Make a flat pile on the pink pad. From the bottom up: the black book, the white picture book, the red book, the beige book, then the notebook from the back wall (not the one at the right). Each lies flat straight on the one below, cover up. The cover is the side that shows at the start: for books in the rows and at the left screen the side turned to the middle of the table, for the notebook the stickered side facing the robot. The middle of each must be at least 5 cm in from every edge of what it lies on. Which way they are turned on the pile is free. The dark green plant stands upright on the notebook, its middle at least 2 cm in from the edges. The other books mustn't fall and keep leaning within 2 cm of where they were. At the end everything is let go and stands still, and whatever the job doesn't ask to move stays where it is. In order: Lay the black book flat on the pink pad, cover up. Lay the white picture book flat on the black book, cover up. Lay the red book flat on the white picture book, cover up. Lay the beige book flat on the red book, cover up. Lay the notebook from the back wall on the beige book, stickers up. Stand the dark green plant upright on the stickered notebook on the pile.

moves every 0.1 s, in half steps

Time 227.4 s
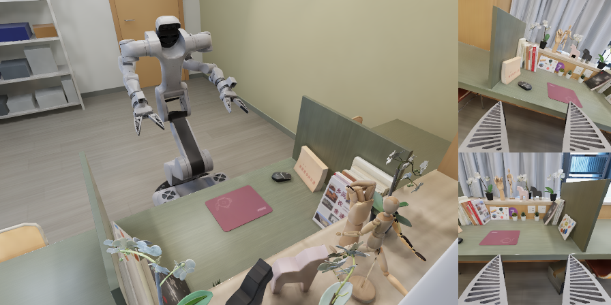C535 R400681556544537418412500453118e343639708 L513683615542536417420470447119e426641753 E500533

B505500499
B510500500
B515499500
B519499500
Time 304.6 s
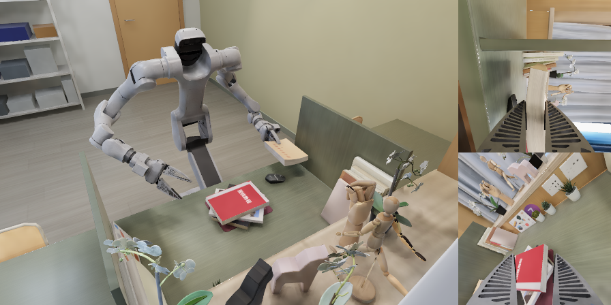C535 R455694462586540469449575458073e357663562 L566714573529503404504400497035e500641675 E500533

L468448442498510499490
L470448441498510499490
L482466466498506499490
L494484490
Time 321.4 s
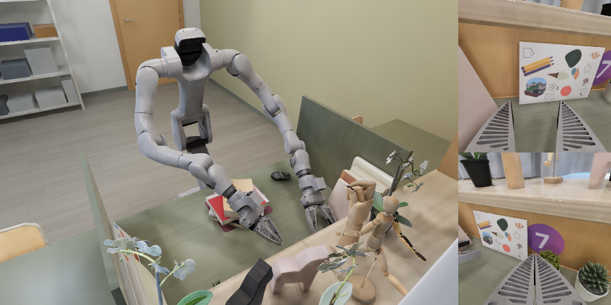C535 R546714410571550450440505420000e422667507 L597731437520545413404490473088e565652586 E500533

R526496489495498502500 L505502487501504494500
R521498491 L501502489500504496500
R517496493 L502504492500504496500
R514496494497498501500 L501504494
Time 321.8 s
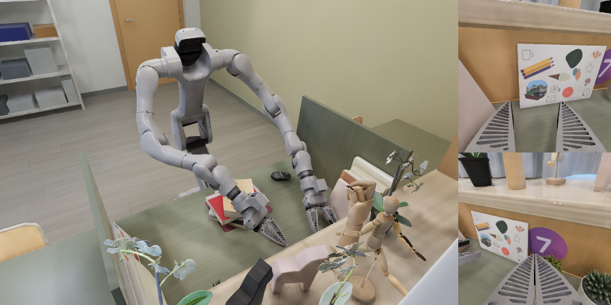C535 R550714409570550450440503420000e426666506 L598731435519544412403493475088e565651583 E500533

R514498494 L498504495502504496500
R513498493496498500500 L498504495
R514498496 L500504496502504496500
R511498497 L499506497
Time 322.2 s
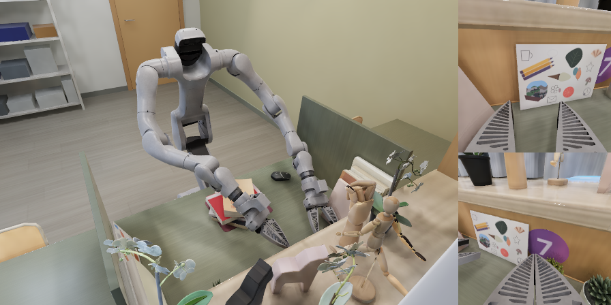C535 R551714407570550449441501419000e428665506 L599731434519545412403495477088e565650582 E500533

R508496498 L499504497e494508499
R504496500 L496504498e493508501
R504498502 L491514504
R504498502 L493514505
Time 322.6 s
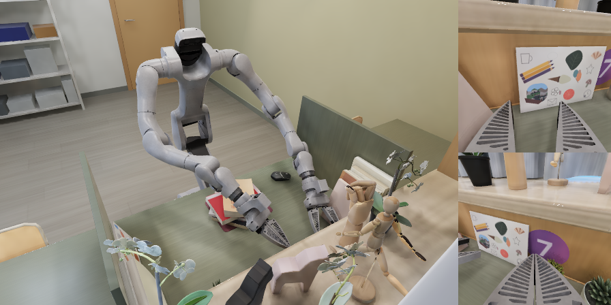C535 R552714407571550449441501419000e428665506 L599731433519544412403495477088e564651581 E500533

R504498502 L495510504
L498508504
L499504502
hold
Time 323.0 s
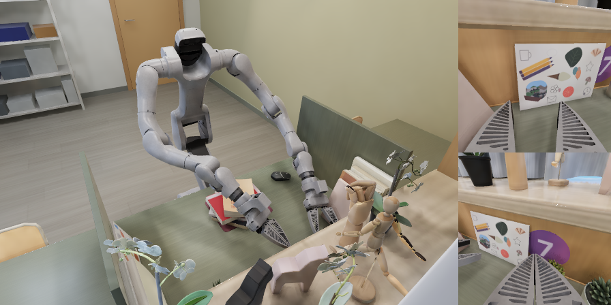C535 R552714407571549449441501419000e429664506 L599732434518545412403495477088e564651581 E500533

hold
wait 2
R517510489
R532522479
R536520476 L503508486499504502500
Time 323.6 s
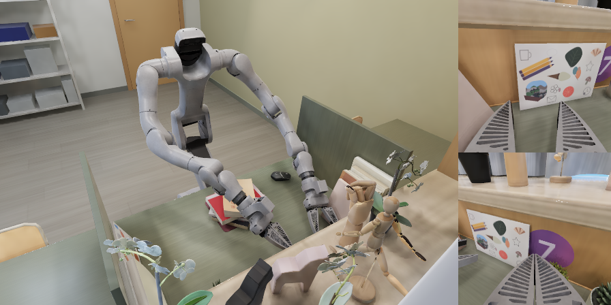C535 R556717405571550450441501419000e434662505 L599733434517545412403495478088e564651580 E500533

R532514479 L507514474499506502500
R527512483 L510508464
R525512484 L506502463
R519506490 L505502466
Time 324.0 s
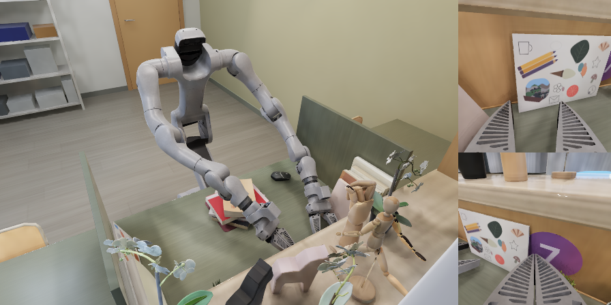C535 R561720402571549450441501419000e443657505 L600736429516545412402494480088e561649571 E500533

R514502494 L505502466
R511504497 L496496473
R509504496 L486488479
R505502498 L486492488
